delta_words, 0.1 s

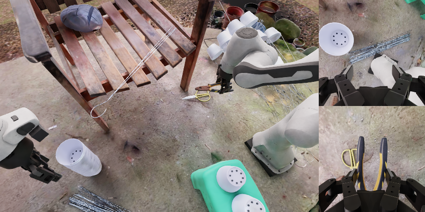R 309 740 514, 2 100 1, 11 0 -99, 53. L -309 526 81, 20 97 -16, 76 -26 -59, 73. Camera 969, 0 88 48, 100 0 0

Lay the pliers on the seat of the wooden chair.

R left 23 up 78 near 25 tipnear 1 ccw 5 tipleft 1 close 18 L tipaway 0 open 1
